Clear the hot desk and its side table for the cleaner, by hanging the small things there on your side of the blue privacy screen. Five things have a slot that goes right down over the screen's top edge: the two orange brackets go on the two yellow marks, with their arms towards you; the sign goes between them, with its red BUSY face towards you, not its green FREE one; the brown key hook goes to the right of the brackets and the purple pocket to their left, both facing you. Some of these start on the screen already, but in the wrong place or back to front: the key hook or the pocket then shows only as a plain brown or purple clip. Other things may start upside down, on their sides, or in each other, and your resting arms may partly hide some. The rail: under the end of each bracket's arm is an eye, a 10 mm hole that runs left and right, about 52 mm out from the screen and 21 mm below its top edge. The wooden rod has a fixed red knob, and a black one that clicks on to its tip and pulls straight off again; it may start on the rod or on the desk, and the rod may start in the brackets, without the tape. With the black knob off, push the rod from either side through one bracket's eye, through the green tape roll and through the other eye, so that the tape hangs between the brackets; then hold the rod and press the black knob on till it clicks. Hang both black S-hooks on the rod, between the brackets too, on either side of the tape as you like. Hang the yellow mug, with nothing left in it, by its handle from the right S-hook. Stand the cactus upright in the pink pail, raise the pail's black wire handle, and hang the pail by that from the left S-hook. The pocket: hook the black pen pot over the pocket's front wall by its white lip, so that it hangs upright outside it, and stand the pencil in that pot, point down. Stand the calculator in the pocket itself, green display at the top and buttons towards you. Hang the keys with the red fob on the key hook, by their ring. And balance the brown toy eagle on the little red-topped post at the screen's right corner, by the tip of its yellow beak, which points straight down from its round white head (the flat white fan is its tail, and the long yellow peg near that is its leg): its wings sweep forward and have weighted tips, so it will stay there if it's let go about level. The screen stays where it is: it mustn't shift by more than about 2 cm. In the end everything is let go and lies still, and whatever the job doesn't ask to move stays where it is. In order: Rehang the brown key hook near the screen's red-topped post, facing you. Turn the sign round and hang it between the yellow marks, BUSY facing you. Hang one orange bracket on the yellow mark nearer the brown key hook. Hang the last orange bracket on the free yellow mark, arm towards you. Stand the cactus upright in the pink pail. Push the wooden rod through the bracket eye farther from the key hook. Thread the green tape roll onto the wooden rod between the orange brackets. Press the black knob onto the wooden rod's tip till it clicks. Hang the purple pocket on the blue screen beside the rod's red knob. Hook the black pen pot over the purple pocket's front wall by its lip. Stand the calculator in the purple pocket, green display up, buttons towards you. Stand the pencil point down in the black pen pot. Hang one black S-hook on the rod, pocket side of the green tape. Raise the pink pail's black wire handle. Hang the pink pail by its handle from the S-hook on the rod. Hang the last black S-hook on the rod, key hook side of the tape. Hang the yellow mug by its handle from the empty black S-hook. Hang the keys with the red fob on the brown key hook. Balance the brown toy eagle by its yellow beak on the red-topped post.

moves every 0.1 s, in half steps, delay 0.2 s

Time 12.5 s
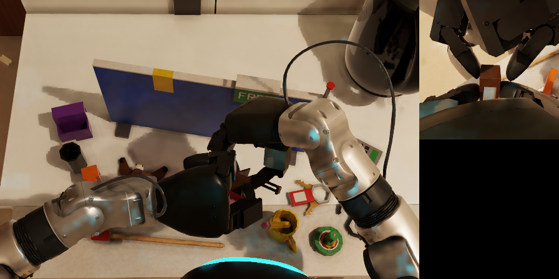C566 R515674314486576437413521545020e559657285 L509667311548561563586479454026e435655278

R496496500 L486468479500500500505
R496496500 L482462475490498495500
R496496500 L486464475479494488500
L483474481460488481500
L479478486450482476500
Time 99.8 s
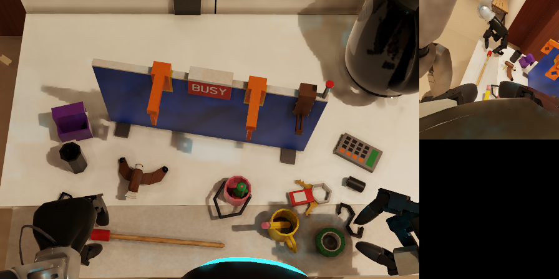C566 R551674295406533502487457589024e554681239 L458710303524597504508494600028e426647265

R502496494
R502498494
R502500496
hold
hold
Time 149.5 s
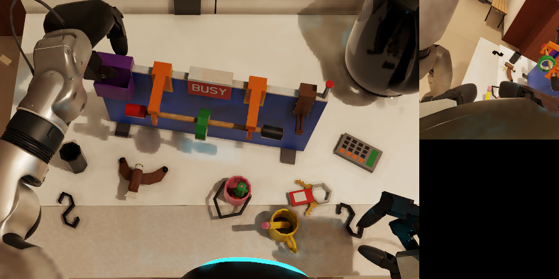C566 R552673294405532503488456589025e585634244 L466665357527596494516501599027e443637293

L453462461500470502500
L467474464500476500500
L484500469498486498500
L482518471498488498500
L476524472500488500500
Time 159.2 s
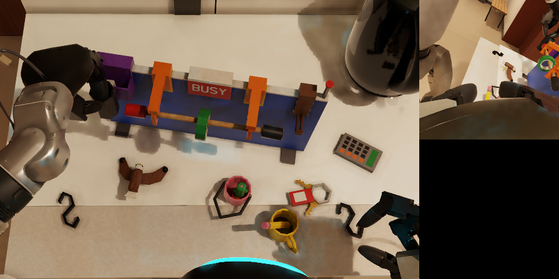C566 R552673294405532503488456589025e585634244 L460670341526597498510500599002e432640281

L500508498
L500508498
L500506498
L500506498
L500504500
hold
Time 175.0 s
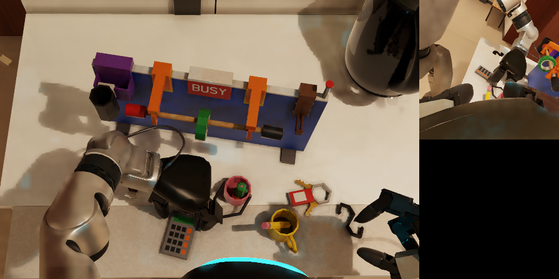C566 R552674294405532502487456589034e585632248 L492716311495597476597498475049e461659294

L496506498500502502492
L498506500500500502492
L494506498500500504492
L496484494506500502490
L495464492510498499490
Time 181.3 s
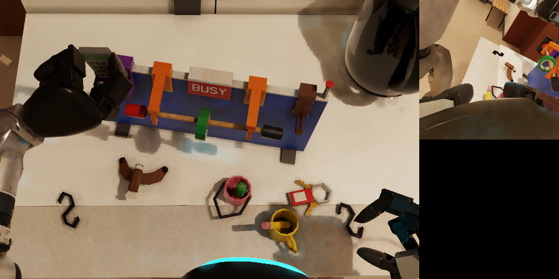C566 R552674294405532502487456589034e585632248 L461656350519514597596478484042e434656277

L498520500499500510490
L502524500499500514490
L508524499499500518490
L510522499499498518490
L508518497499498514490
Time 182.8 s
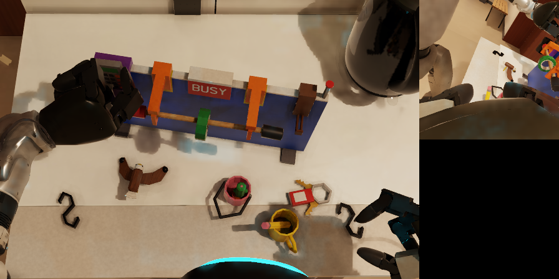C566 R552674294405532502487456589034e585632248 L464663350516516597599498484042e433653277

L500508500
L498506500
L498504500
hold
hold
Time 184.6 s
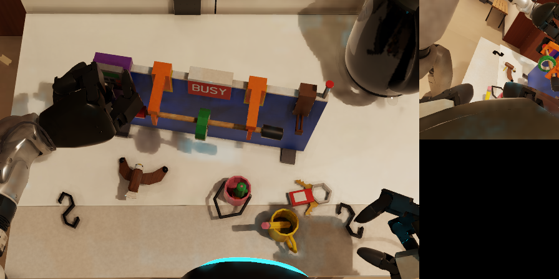C566 R552674294405532502487456589033e585632248 L463664348515518597599500485051e432652276

L559494435462512479489
L595520429454516475490
L615540429456516477485
L614552435458514481489
L616566439461512485487
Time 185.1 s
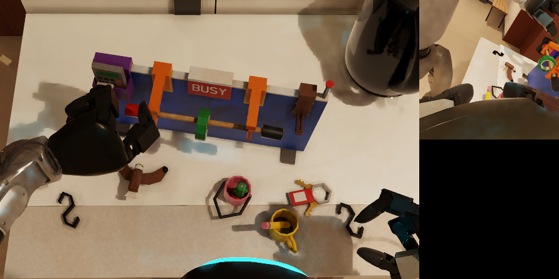C566 R552674294405532502487456589033e585632248 L474663335525536590597486479044e428648269

L616570439463512487491
L614572443465512489494
L612574444467512488500
L610580444463512489500
L608586444461512489500
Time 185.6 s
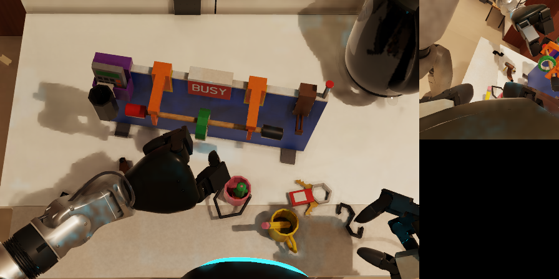C566 R552674294405532502487456589033e585632248 L499676322539555574591466478030e435660272

L588582447459514489500
L573574450459516487500
L538548467471512492500
L520522478486508495500
L507504487496504498500
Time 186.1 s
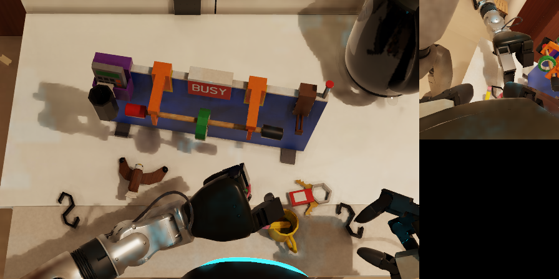C566 R552674294405532502487456589033e585632248 L519692313550569553586452482030e447672273

L509500487
L509498487
L509498489
L507498491
L504500494
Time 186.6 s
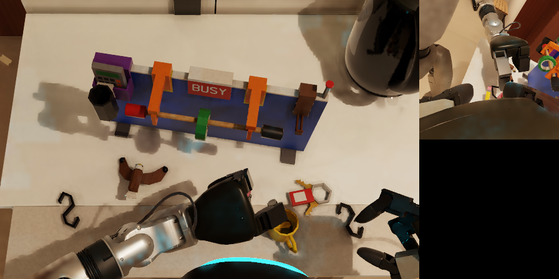C566 R552674294405532502487456589033e585632248 L520694311551570549585450482030e449673273

L502500496
hold
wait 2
L505510488502500498500
L508520479
L508524477506502496500
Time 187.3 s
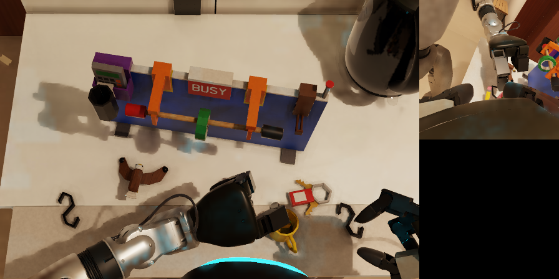C566 R552673294405532502487456589033e585632248 L521694310552570548585450482030e449674273

L503516488
L503516492
L508516493
L508520493
L504516496
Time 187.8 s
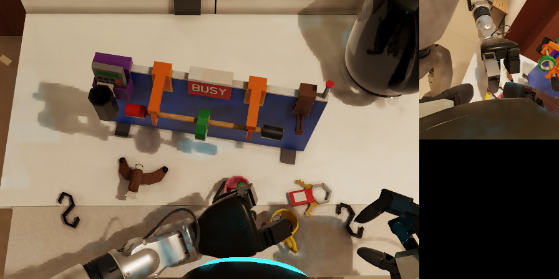C566 R552673294405532502487456589033e585632248 L523698307554568549583447481030e450675271

L504516496
L506516496
L508518495
L504514496500500502471
L502508496500500502471
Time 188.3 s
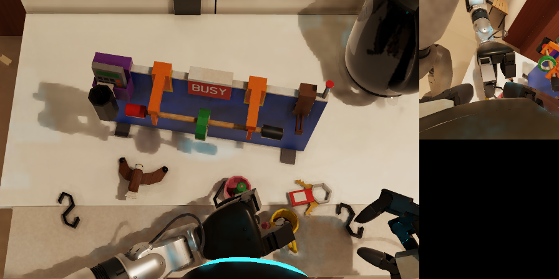C566 R552673294405532502487456589033e585632248 L524700306554568549583447481030e452676270

L500504498502500502482
L500504498502502502495
L500504498502502502495
L500504498500502502495
hold
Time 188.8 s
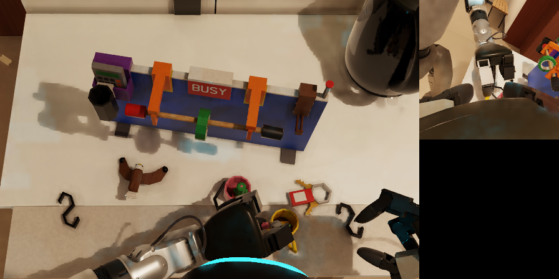C566 R552673294405532502487456589033e585632248 L524701306554568549583448482008e453677270

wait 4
L500496498
L500490496
L502484494
L502480496
L502478498
L500478498
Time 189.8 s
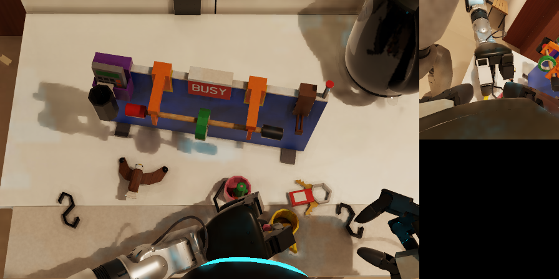C566 R552673294405532502487456589033e585632248 L525700305553569549584449480008e452677270

L500476498
L498476500
L498474502
L498474502
L500474502
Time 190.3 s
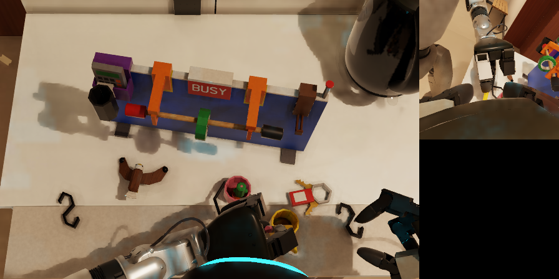C566 R552673294405532502487456589033e585632248 L525697304553569549584450479008e451676270

L500474502
L498474502
L498474502
L498474502
L500474500
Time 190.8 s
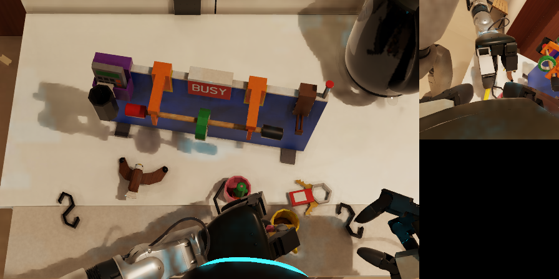C566 R552673294405532502487456589033e585632248 L525693303553569549584450479008e450675270

L498476502
L498474502
L498476502
L498476502
L498480502
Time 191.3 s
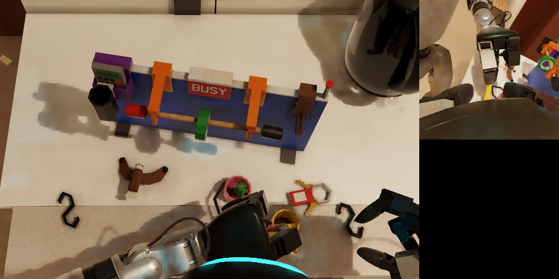C566 R552673294405532502487456589033e585632248 L525690302553569549584450480008e449675270

L498484504
L498488506
L498490506
L476458502492488507495
L452426500485478517495
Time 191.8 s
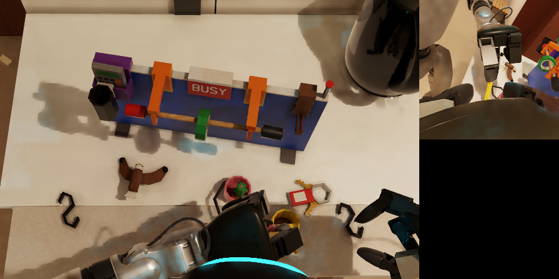C566 R552673294405532502487456589033e585632248 L525689302553569549584450480008e447673270

L423398512481476519495
L406390531481478517495
L393396550481480515495
L392402556483482513495
L393406566483484511495
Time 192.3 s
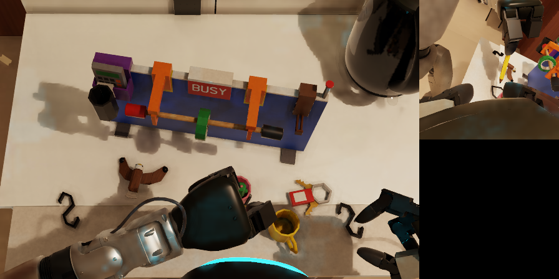C566 R552673294405532502487456589033e585632248 L509674306533581548593463498008e438665272

L391408572485484511495
L390414582485482509495
L390420584485482509495e497442514
L396430586487482509495
L396440584487480511495
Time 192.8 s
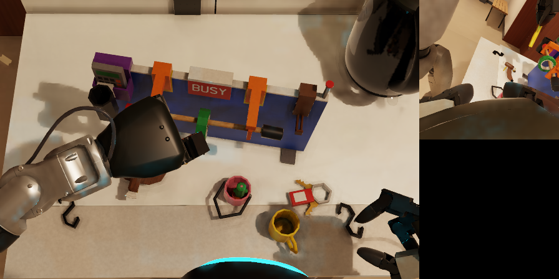C566 R552673294405532502487456589033e585632248 L483655323514591539597479514008e429641275

L406456579485480511495
L413474573481480513495
L429496565479478516495
L438512561479474520495
L459514539487480513495
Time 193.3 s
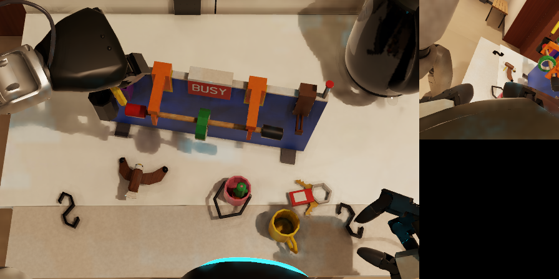C566 R552673294405532502487456589033e585632248 L466646340499595531596493527008e435635285

L473510518492488507495
L486498503500494500495
L496490502
L500486504
L498486504504496496495
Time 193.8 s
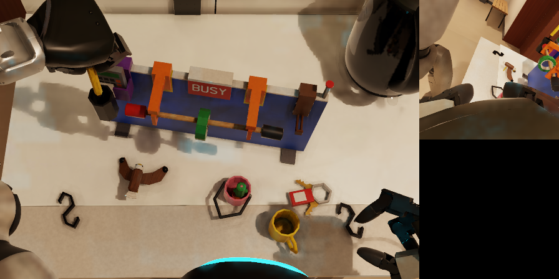C566 R552673294405532502487456589033e585632248 L461649345489597523594503534008e440632290

L498488504
L500490502
L500494500
L500496500
hold
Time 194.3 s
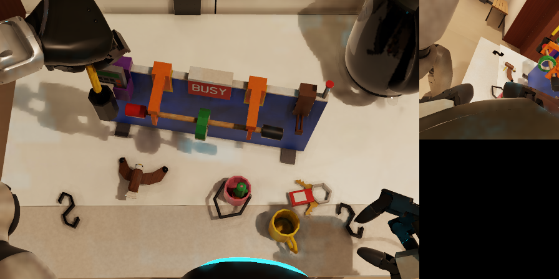C566 R552673294405532502487456589033e585632248 L461648345489596524593501535008e440632290

hold
hold
L502496502502494502495
L502496502504486504495
L502500502504488504495
L502504502502494502495
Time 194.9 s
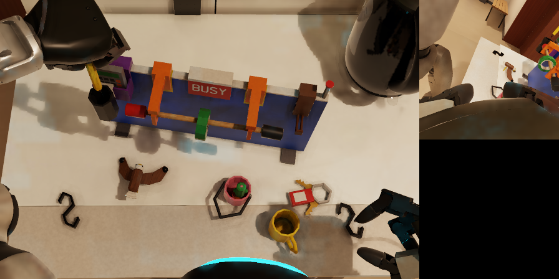C566 R552673294405532502487456589033e585632248 L461647345488596526592501539008e439632289

L500512502
L498522500
L496528500
L496528500
L496526502
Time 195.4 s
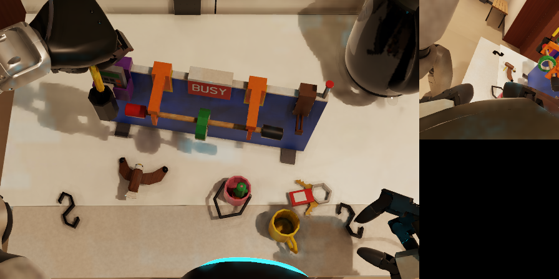C566 R552673294405532502487456589033e585632248 L462650345488596526591501540008e437634288

L496528502
L496526502
L496528500
L496526500
L496522502
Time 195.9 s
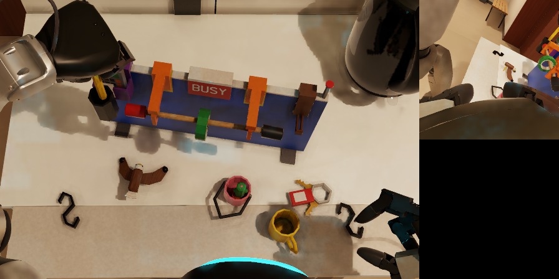C566 R552673294405532502487456589033e585632248 L462656345488596526591501541008e436637287

L496518502
L496518502
L498520500
L498520500
L498516500
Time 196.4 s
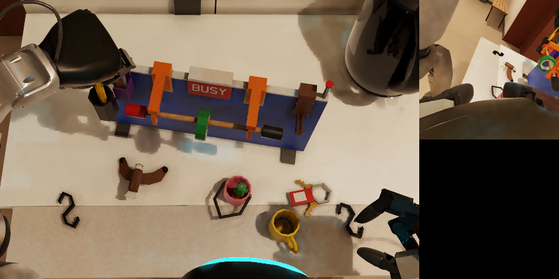C566 R552673294405532502487456589033e585632248 L461660345487596526591501541008e436638286

L498508502
L498504502
L498506502
L498504500
L498504500
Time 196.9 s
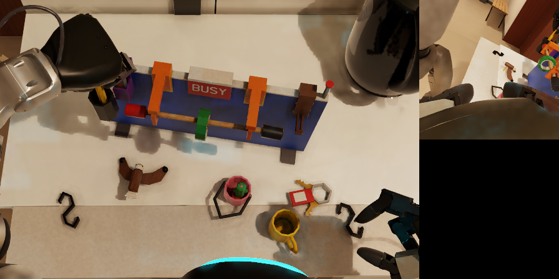C566 R552673294405532502487456589033e585632248 L461661345487596526591501541008e436639286

hold
hold
hold
hold
hold
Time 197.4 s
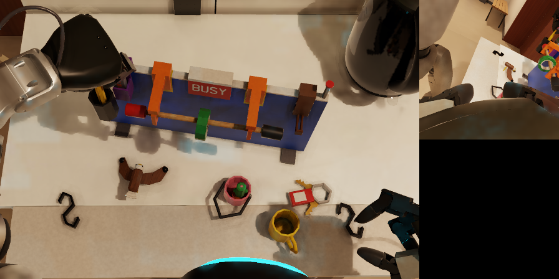C566 R552673294405532502487456589033e585632248 L461661345487596526591501541008e436639286

hold
L500500500500500500520
L500500500500500500520
L500500500500500500513
L500500500500500500510
L500500500500500500508
L500500500500500500507
L500500500500500500506
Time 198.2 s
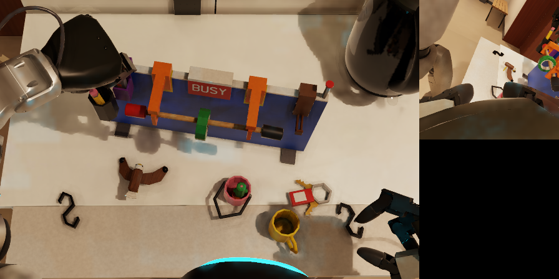C566 R552673294405532502487456589033e585632248 L461661345487596526591501541016e436639286

L500500500500500500505
R510520505490518495500 L502480496500500500505
R519538511479536490500 L504458494500500500505
R531560518467556484504 L507446487493496486506
R538568519463564483500 L507448485488492473506
R539570517463562483500 L506466471478484453507
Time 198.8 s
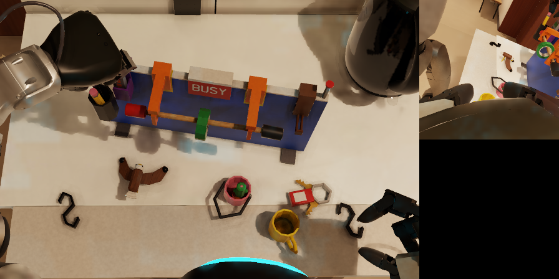C566 R555678296409538515501465594033e585631248 L462657344487596525591501542018e435639285

R537564513467556484500 L505476462472480442507
R535560511469550484505 L512494441469478430508
R531554512473546486505 L517510429466480426507
R527550512473544488506 L520520420471480428507
R527548512475544488506 L524516424477482432507
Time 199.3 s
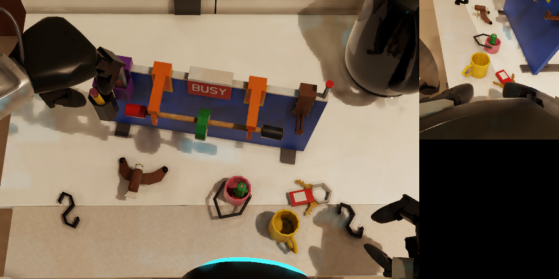C566 R562691299424553538535484592033e585632248 L461656336519598505580481557020e431639278

R525548512473544486505 L524524418477480432506
R521548512473544486505 L522530414477478430506
R517546511473546486505 L520528416477478430505
R519546509473546486500 L520522422481480431505
R511544511471548484500 L515516439484482443505
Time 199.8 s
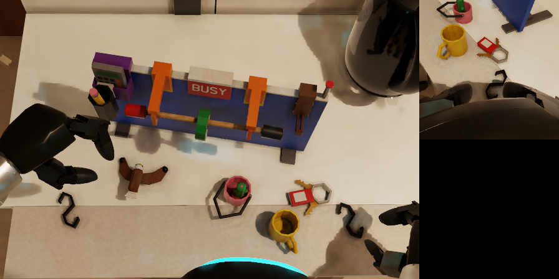C566 R566702302447569549565497576034e584640255 L464670313568572490549465580022e424639258

R507542512471550484500 L510514447484484451505
R499536510473546486500 L506506469490492471505e502524472
R499530508475542486500 L503504484495496486505e503516484
R503516508485526489500 L502502494498500496505
R518510495491518491500 L500502496498500500505
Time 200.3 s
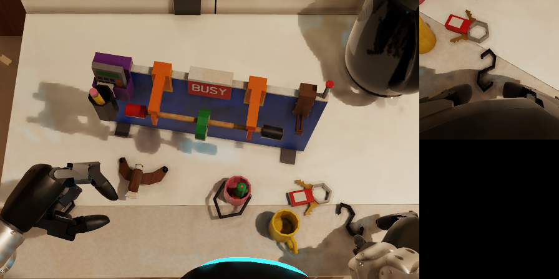C566 R565711306470583548586503551035e580647265 L466672304588547493529460587023e424643250

R520520470490510495500 L500506494496500500505
R503506492 L500504494496500500505
L500504496498500500505
R498498502 L500502498498500500505
R498498502 L500502500500500500505
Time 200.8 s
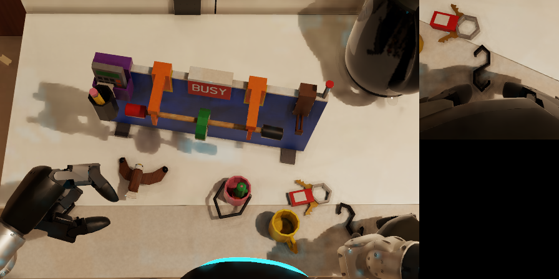C566 R567712304476586546590502544035e577645273 L467673303588546492528460587023e424644249

hold
hold
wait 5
R490514505
R483526511
R483530511500500500496
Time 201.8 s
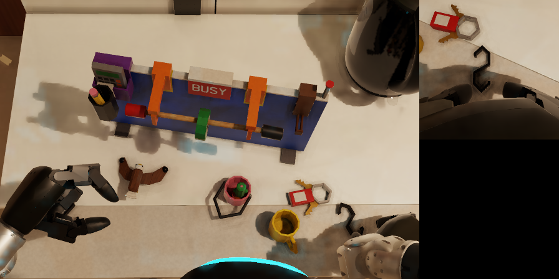C566 R567712305476586546590501544035e577645274 L466673303588546493528460587023e424644249

R492528507
R498518502500502498476
R502510500500504500477
R504504498500502500483
R502502498498502500493
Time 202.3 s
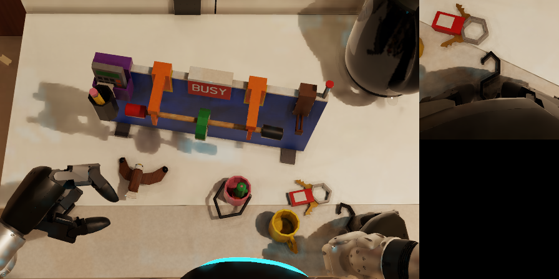C566 R563717307476585546589501545022e573650276 L466673303588546493528460587023e424644249

R502502498498502500493
R502502496498502500493
R502496498
R500490498
R500486498500498500490
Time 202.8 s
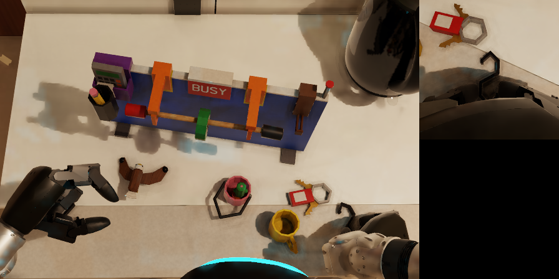C566 R563717307476585546590501544021e573650276 L466673303588546493528460587023e424644249

R500484496500494502490
R500488496500492504490
R498490498500490506490
R496492500502486506490
R496492500502484506490e515498481
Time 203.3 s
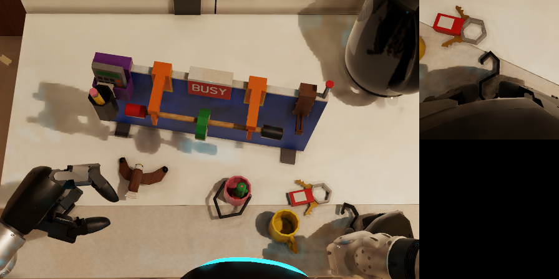C566 R564715306474585545589503546021e575647276 L466673303588546493528460587023e424644249

R496492500504482506490e514500479
R494492502504482506490
R490490507505480508490
R492494503503480508490
R494492500505478508490
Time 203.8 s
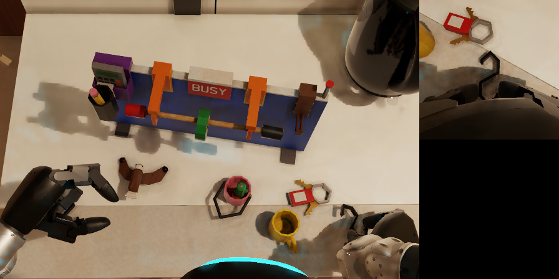C566 R564714306466583543584506554021e577646273 L466673303588546493528460587023e424644249

R494492498505474508490
R492488499505464512490
R488486499505454516490
R484482497505444520490
R480482496505436520490
